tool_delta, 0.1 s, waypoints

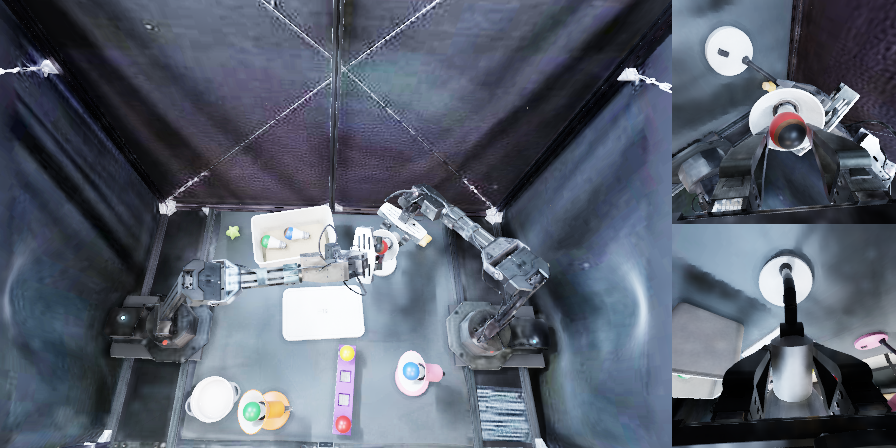R 192 1078 461, -26 92 -29, 75 0 -66, 36. L 155 1003 418, 51 67 54, -4 -61 79, 40. Camera 1230, 2 90 44, 100 -3 0

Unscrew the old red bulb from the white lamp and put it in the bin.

R501500500500501500464 L500500492500500500460
